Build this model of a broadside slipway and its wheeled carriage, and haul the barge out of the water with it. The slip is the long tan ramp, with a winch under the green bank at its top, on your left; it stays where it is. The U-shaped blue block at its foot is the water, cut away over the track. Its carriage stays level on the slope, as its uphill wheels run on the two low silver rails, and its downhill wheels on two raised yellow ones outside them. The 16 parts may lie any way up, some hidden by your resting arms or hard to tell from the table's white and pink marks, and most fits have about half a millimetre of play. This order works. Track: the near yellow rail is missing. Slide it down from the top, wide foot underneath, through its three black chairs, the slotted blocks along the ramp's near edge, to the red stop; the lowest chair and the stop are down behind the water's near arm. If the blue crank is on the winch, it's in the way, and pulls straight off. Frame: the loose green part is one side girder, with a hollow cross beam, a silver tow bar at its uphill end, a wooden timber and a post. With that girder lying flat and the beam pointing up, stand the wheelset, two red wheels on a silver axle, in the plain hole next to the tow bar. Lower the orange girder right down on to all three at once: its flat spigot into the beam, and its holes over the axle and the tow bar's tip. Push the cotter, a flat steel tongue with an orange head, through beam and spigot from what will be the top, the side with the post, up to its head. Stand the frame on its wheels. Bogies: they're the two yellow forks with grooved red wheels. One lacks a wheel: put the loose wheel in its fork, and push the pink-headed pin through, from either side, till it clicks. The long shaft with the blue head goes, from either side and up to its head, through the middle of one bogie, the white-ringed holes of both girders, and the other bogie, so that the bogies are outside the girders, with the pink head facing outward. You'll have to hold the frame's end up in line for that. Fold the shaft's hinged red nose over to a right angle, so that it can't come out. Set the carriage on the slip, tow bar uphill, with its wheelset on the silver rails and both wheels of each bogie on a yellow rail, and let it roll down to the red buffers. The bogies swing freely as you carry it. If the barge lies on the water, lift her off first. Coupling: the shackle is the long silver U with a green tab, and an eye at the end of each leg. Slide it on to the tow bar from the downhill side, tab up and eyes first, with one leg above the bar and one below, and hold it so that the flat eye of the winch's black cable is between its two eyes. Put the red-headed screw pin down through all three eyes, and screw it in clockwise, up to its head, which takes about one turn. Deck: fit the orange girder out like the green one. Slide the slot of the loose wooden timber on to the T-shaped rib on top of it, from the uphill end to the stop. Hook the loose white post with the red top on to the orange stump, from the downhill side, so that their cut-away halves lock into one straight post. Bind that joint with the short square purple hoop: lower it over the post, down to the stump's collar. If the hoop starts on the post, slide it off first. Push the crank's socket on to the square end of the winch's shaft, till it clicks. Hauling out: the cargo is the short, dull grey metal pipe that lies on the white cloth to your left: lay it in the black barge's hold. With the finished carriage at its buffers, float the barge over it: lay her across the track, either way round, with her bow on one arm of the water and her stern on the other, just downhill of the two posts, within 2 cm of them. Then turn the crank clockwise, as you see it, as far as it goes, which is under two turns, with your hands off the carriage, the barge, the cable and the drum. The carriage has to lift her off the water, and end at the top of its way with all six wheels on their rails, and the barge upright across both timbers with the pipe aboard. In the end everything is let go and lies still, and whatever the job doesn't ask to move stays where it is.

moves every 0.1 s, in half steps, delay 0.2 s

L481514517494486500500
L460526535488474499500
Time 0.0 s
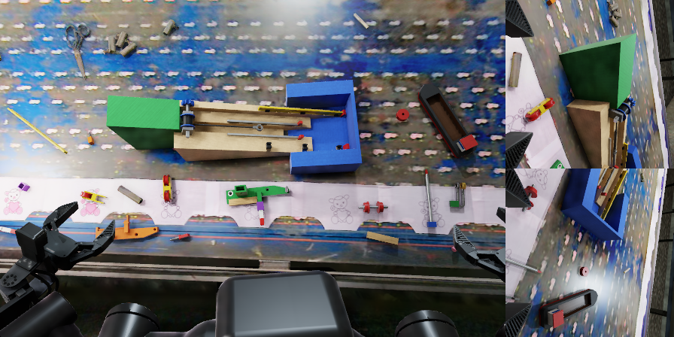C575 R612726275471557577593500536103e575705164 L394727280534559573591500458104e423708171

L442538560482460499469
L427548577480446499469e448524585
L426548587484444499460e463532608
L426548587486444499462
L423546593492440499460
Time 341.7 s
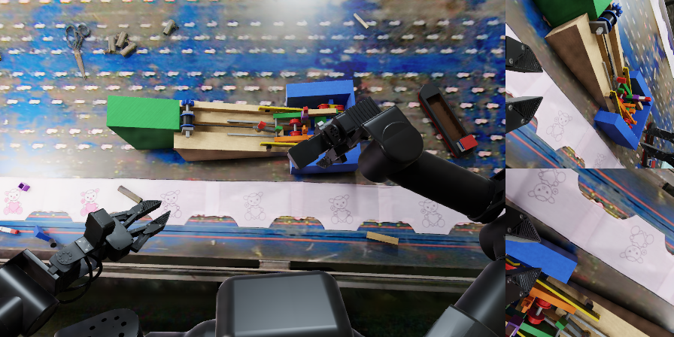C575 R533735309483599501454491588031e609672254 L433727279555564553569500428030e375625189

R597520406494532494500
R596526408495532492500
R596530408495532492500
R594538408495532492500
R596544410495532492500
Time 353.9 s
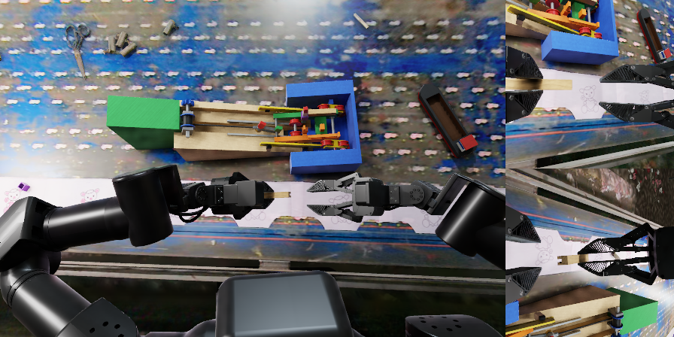C575 R518722285420560507498487599029e630662219 L498725286559580514503515401014e385673250

Re496514494
hold
hold
hold
hold
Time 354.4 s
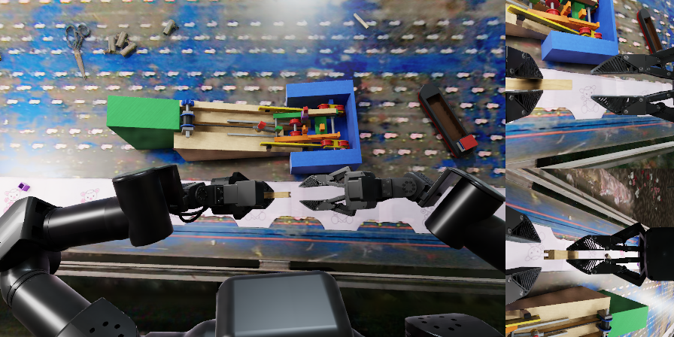C575 R517721286419559507497485599029e627670221 L498725286559580514503515401014e385673250

R478516500
R458532503
R448532500
R454528505
R468520506
R478512504
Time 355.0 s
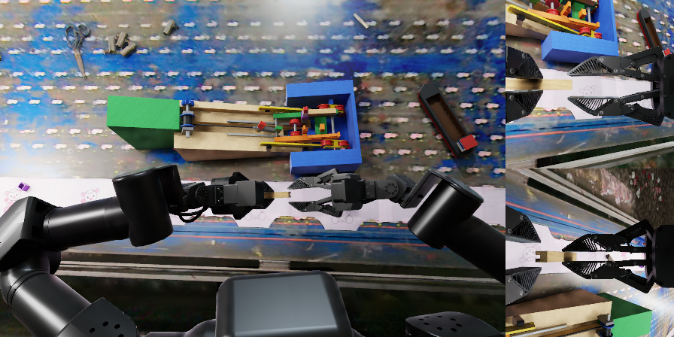C575 R508728286419559506497485599029e623678223 L498725286559580514503515401014e385673250

R490506505
R496502504
R502500504500502498470
R502500504500502498470
R500498502502502500479
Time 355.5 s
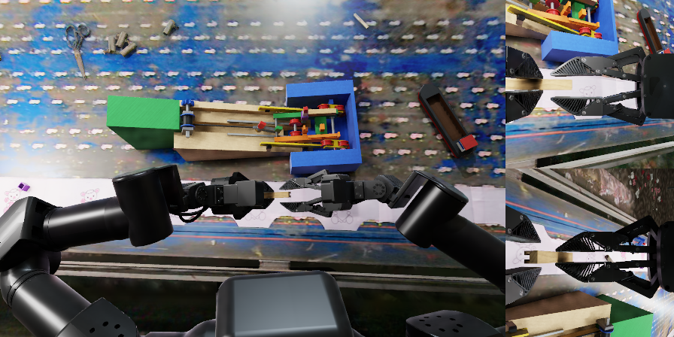C575 R506730287420559506497486599021e621683225 L498725286559580514503515401014e385673250

R498498500500500502487
R498498500500500502487
R498498500500500500487
hold
hold
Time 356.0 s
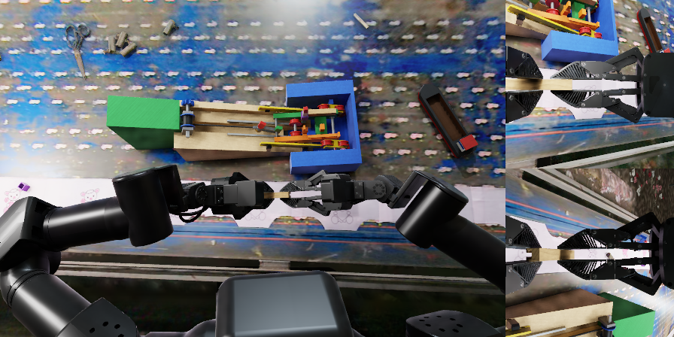C575 R506730287420559507498485599013e621682225 L498725286559580514502515401014e385673250

hold
hold
L500500500500500500514
L500500500500500500514
L500500500500500500512
L500500500500500500505
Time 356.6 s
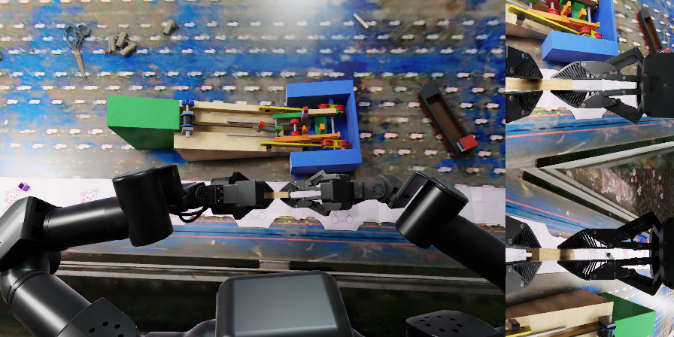C575 R505730287420559507498485599013e621682225 L498725286559580514503515401021e385672250

hold
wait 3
L490488497
L482476495
L470458494
L462448493
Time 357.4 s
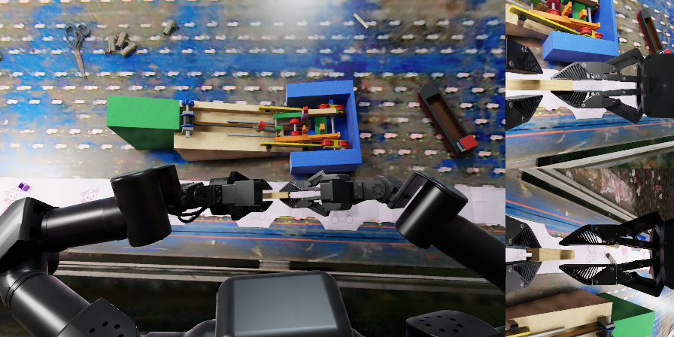C575 R505730287420559507498485599013e621683225 L496723285559580514503515401026e384671248

L466454498
L476466498
L488484497
L496494500
hold
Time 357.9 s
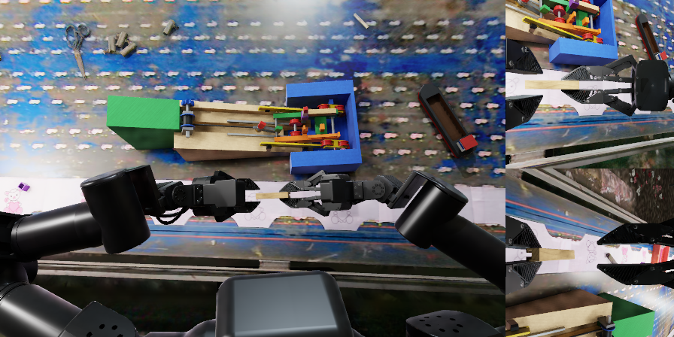C575 R505730287420559507498485599013e620683225 L489715284558580514503515401026e380665245

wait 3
R498500498486498503490 L504496502486498503505
R496502496471496508490 L505494508472498504505
R496502502471498508490 L513484519474498504500
R496502502474498506490 L511486517476496504500
R496500500484498503490 L511490509486498501500
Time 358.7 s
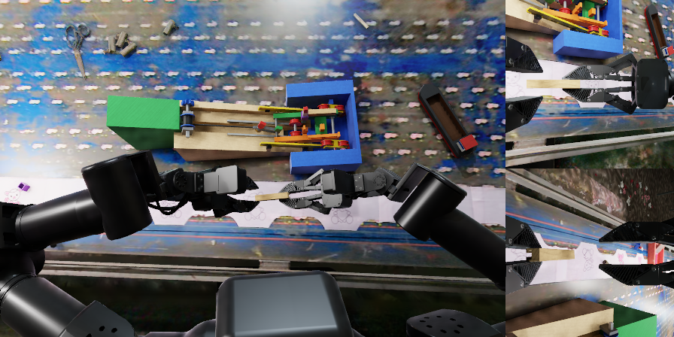C575 R505730286417556497496500600013e619685227 L489714285555583502504500400030e383665250

L506496506
hold
hold
hold
hold
hold
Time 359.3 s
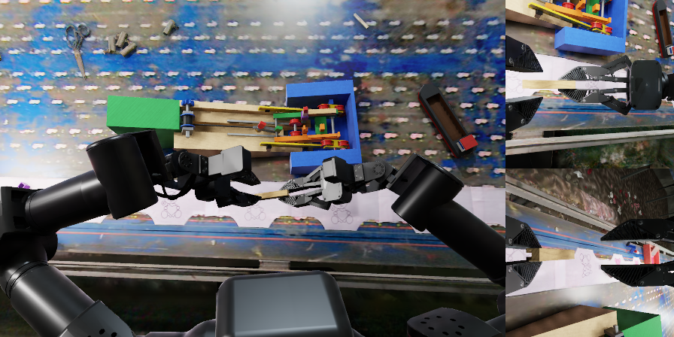C575 R505730286417555492495507600013e617686229 L491713286555583498505494400030e387666256

hold
L516522497498500502500
L530542498
L534550494
L530546494
L522534494e513506511
L516522495e507496511
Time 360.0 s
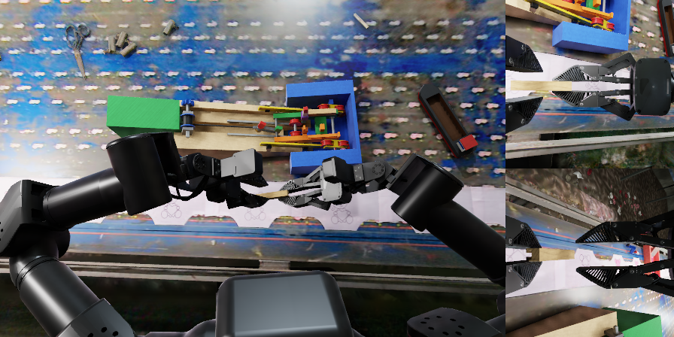C575 R504730286417555492495507600013e617687229 L496721286554584498506493400030e390670258

L506510502
L502502502
L502500502500500500470
L500500502500502500470
L500500500500502500479
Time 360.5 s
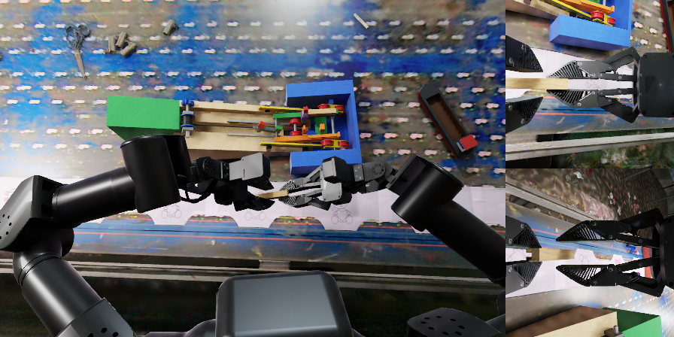C575 R504730286417555492495507600013e617687229 L498724286554584497505493400022e392670259

L500498500500500500488
L500498500500500500488
L500498500500500500488
hold
hold
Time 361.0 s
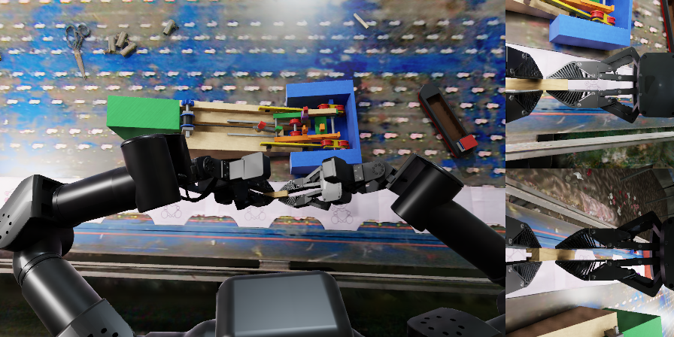C575 R504730286417555492495507600013e617687229 L498724286554584496505493400014e392670259

hold
hold
R500500502500500500514
R500500502500500500513
R500500500500500500511
R500500500500500500505
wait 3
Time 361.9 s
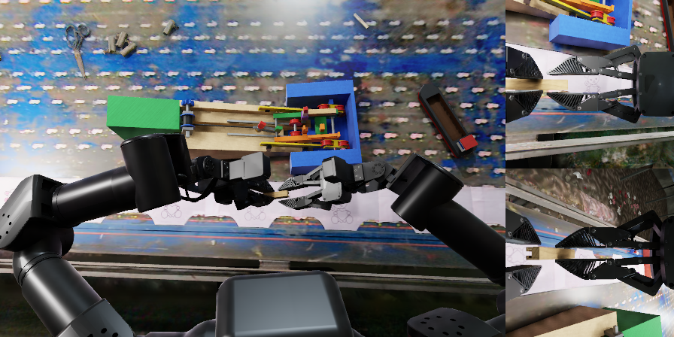C575 R504730286417555492495507600025e617686229 L498724286554584496505492400014e392670259

hold
R514492501
R526484502
R544474503
R554468502
R548474503
R536482502
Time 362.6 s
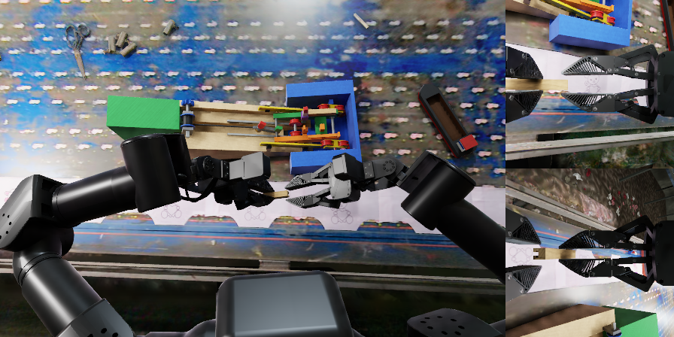C575 R511725287416554492495507600025e620682227 L498724286554584496505492400014e392670259

R516492497
R506498498
hold
hold
hold
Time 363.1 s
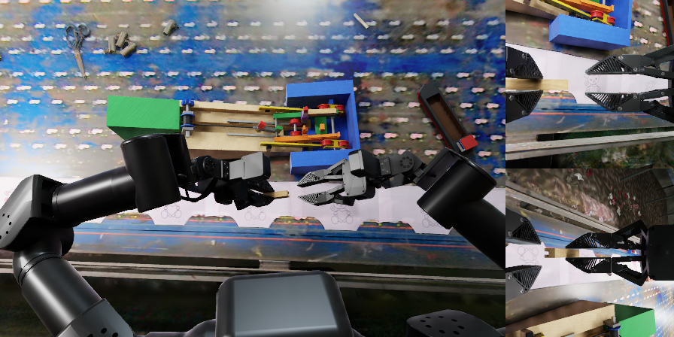C575 R516722287417555492495507600025e625671224 L498724286554584496505492400014e394670261

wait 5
R530504494500512496500 L508514527502500506490
R561506488501526492500 L517528551501500510490
R602514479501542486500 L529546580501502516490
R618520468499548484500 L533558602502502522490
R588526468495530484500 L524536564501502514490
R593528464493532487500 L526534564501502514490
R614516472499550492500 L528552594503500520490
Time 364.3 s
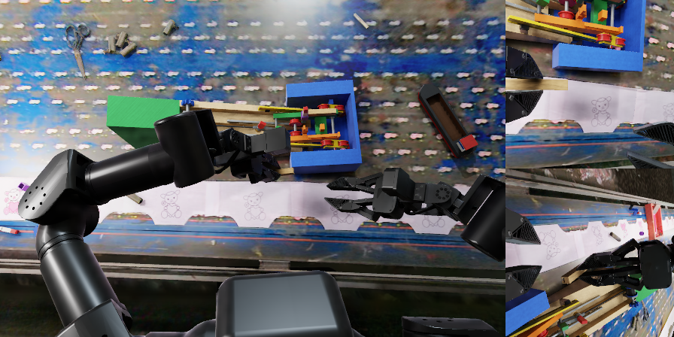C575 R536724284423561518527505596025e630638215 L503734304543590498505496400014e408669272

R645524464499558488500e461378479 L533556599502502522490
R641518464501558492500 L530548586503502518490
R610516469500546496500 L521536570503502514490
R580512477502534498500 L516530553501502512490
R539506491502516498500 L512522537501500510490
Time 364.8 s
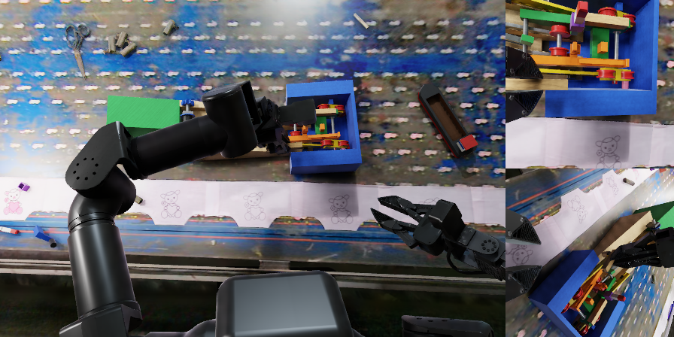C575 R565727278442564550566501575025e625613212 L510746326529596500505499400014e427665281

R514502497 L508516527502500506490
R502498502 L505508512
L500504504
hold
hold
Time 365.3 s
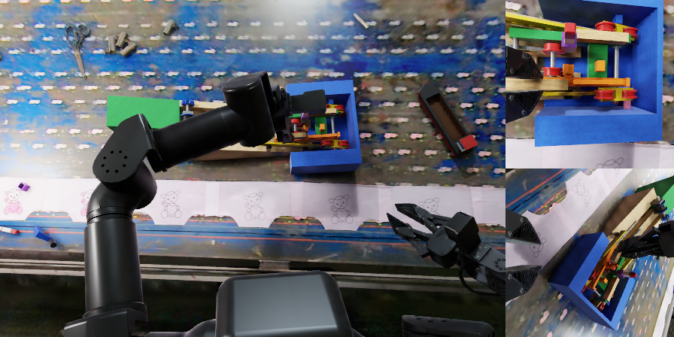C575 R570728276446564554571501570025e624612210 L512749332525597501504500400014e436664283

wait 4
L500510502
L504518504498500502490
L504524504
L506524504
L502516502
L500508500
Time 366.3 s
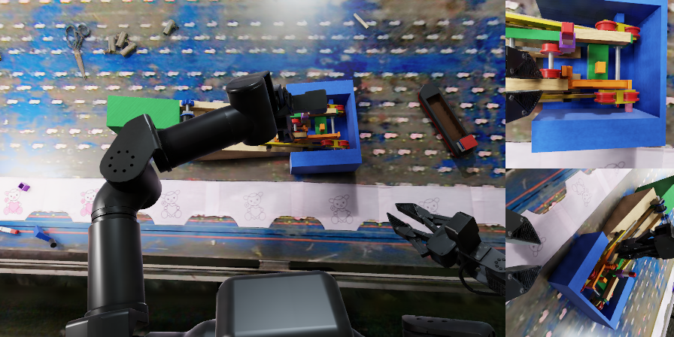C575 R570728276446564555572500570025e624612210 L512752333524597500504499400014e438665283

L500502500
L500500498
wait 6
L500502500
L500506500
L500508500
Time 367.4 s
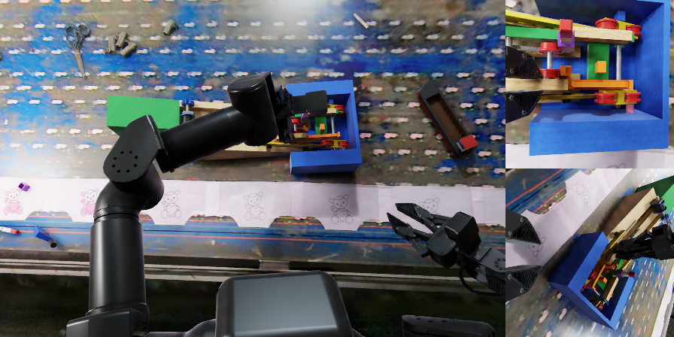C575 R570728276446564555572500570025e624612210 L513753333524597500504499400014e439666283

L500508502
L500506502
L500508502
L502506500
L500500500
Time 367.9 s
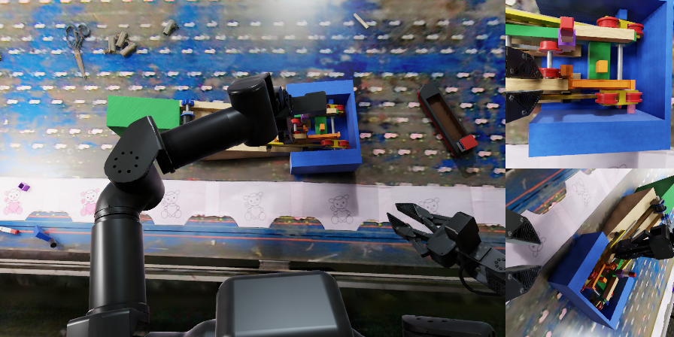C575 R570728276446564555572500570025e624612210 L513755333524597500504499400014e439666282

hold
hold
hold
L500500502
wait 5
L502500502
L506500502
L508500501
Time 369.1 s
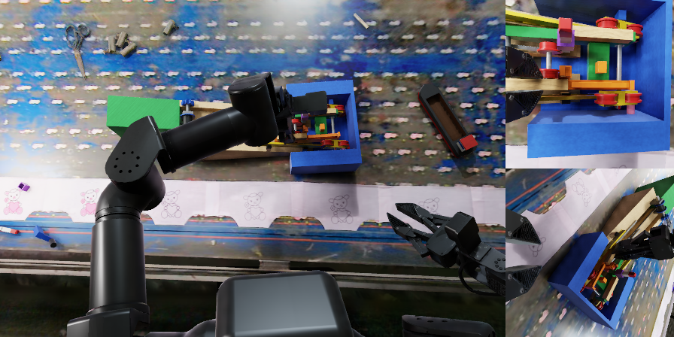C575 R570728276446564555572500570025e624612210 L513755333524597500504499400014e439666283

L508500499
L508500499
L508500501
L508500501
L508500499
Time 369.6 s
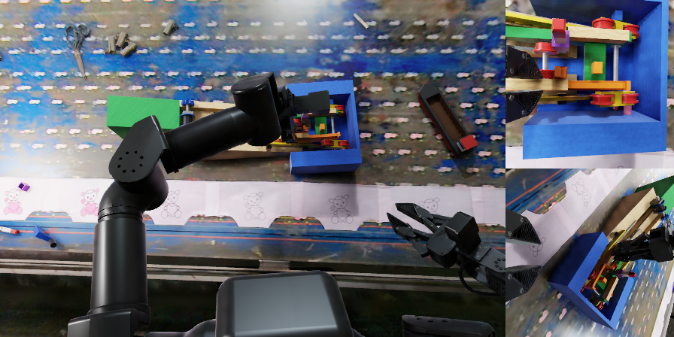C575 R570728276446564555572500570025e624612210 L514755333524597500504499400014e441666283

L500500500
hold
hold
hold
hold
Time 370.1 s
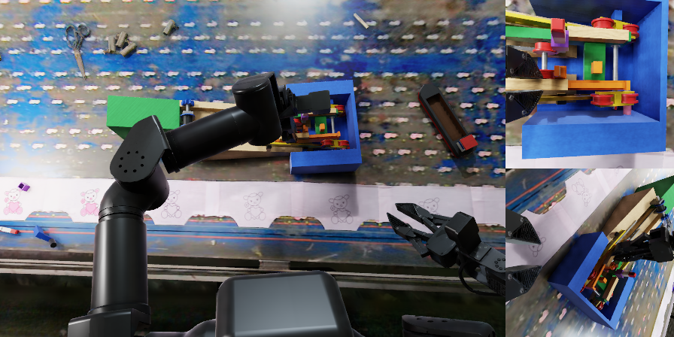C575 R570728276446564555572500570025e624612210 L514754333523597500504499400014e441666283

L504500500
L506500500
L508500501
L500500500
hold
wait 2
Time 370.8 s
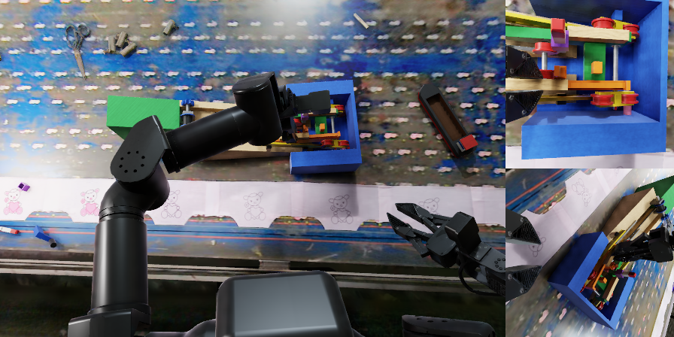C575 R570728276446564555572500570025e624612210 L514755333523597500504499400014e441666283

L490500499
L480498497
L484492499
L494484500
L500486500
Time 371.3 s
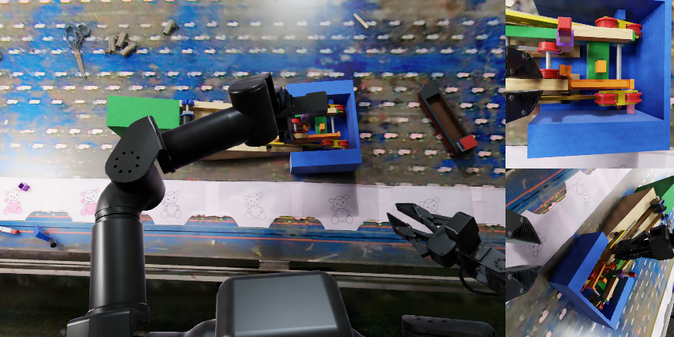C575 R570728276446564555572500570025e624612210 L512754333524597500504499400014e439666283

L500492500
hold
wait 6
L504502500500498502490
L506506500
L508504501
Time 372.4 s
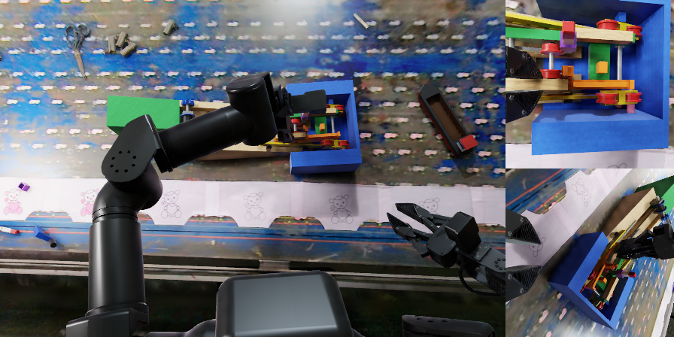C575 R570728276446564555572500570025e624612210 L512753333523597500505499400014e438665283

L504504500
hold
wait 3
L502500502
hold
hold
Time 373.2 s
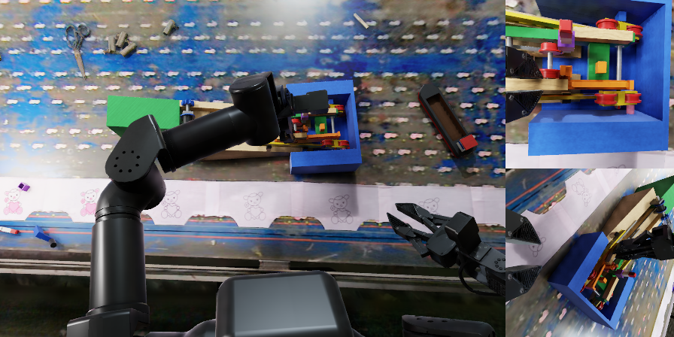C575 R570728276446564555572500570025e624612210 L513753333523597500505499400014e440665283

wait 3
L500502502
L500506500
L500508498
L500510498
L498510500
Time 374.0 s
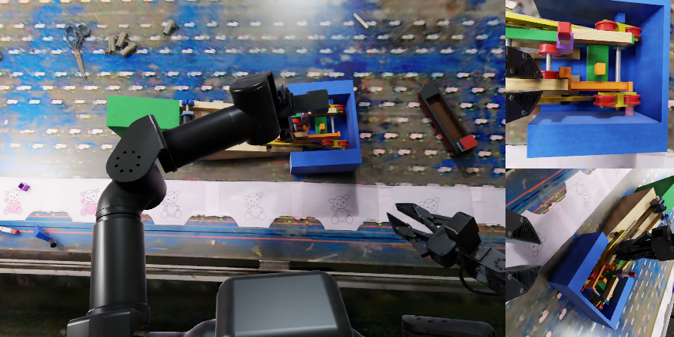C575 R570728276446564555572500570025e624612210 L513754333523597500505499400014e440666283

L498510500
L498508500
L498506498
L500500500
hold
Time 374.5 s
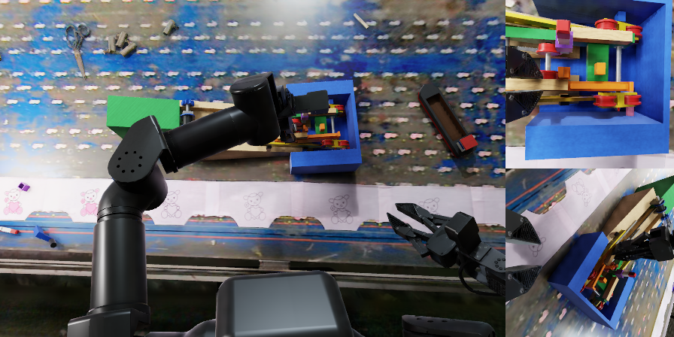C575 R570728276446564555572500570025e624612210 L513755334523597500505499400014e440666283

hold
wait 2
L498500498
L498500496
hold
hold
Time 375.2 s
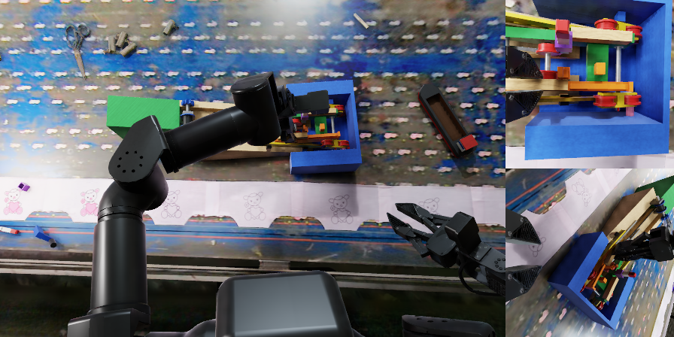C575 R570728276446564555572500570025e624612210 L513755333523597500505499400014e441666283

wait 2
L504500500
L506500500
L510500501
L510500499
L510500499
L510500499
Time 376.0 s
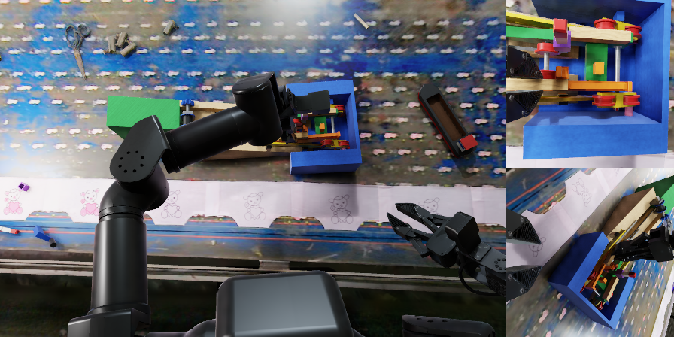C575 R570728276446564555572500570025e624612210 L514755333523597500505499400014e441666283

L512500501
L500500500
L500500500500500500490
hold
hold
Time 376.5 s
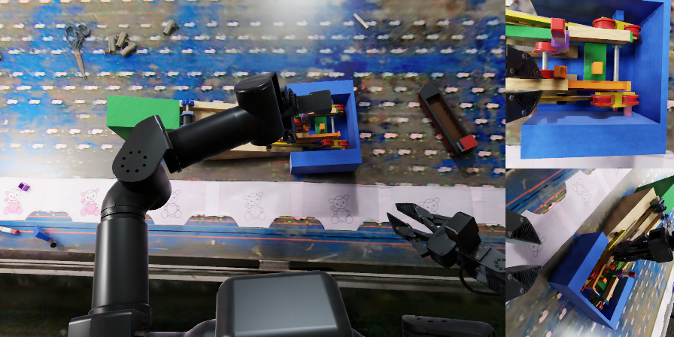C575 R570728276446564555572500570025e624612210 L514755333522597500506499400014e442666283

hold
L504500500
L508500501
L510500501
L500500500
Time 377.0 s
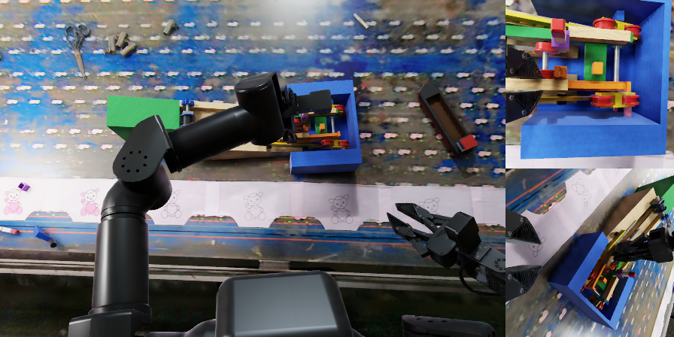C575 R570728276446564555572500570025e624612210 L514755333522598499506498400014e443666283

L500500500500500500490
hold
hold
L492498499502502498490
L482498499504504494490
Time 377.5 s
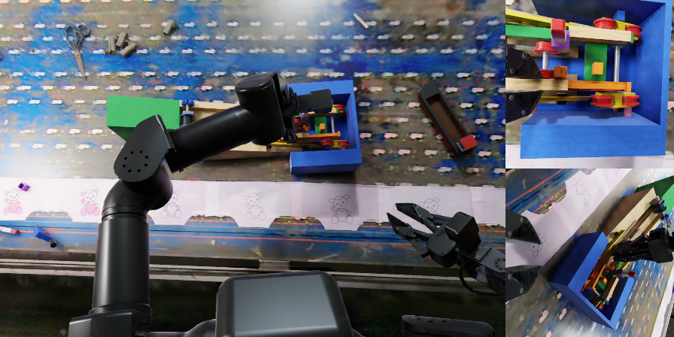C575 R570728276446564555572500570025e624612210 L514755333522598499507498400014e442666283

L482492501502504496490
L490486501
L502486500
L500494500
hold
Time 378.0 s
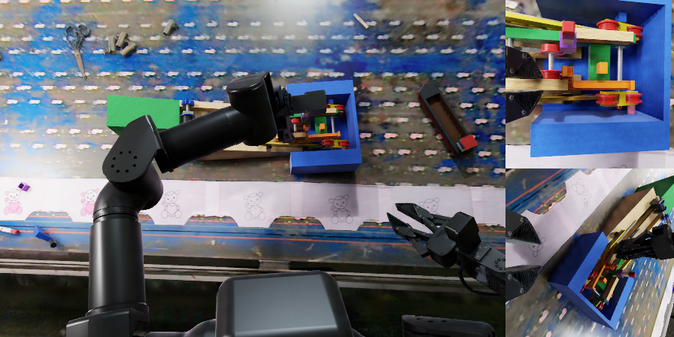C575 R570728276446564555572500570025e624612210 L512753333524597500504499400014e439665283

hold
L502502498500498502490
L504504498500498506490
L506502498
hold
hold
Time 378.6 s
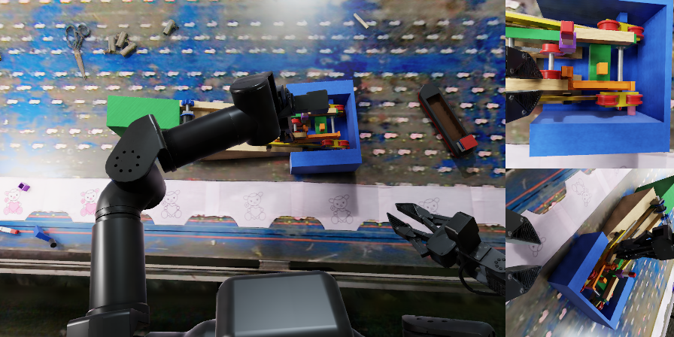C575 R570728276446564555572500570025e624612210 L513753333522598500505499400014e440665283

hold
hold
L498500502
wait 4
L500502500
L500506500
L500508500
L500510500
L502508500
